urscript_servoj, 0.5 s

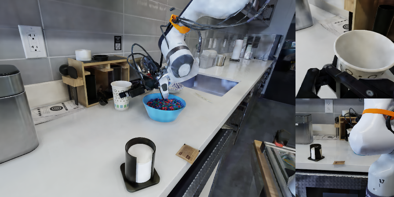R joints 9 23 -22 -122 120 127 37, 696 -29 74, 79 49 -36, 52 -85 0, 88. Camera 337 483 311, 37 -84 -39, -90 -42 6
servoj([0.1535, 0.4099, -0.3914, -2.1282, 2.0982, 2.2132, 0.6400])
rq_move(0)

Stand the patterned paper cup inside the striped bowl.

servoj([0.1522, 0.4048, -0.3884, -2.1354, 2.0981, 2.2144, 0.6395])
rq_move(3)
